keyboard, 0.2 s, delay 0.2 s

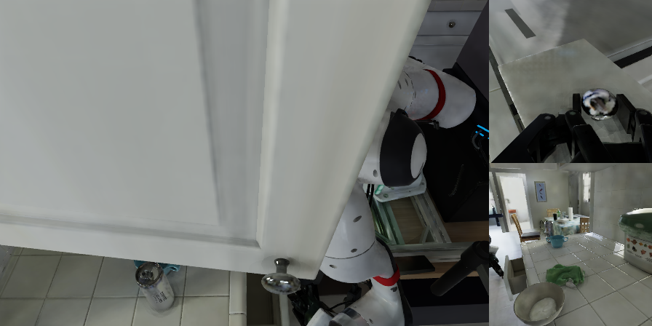R 130 943 349, -45 47 76, 1 86 -52, 37. Camera 819, 0 75 66, 100 0 0

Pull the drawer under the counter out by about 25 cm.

> d30 e2 l1 x36
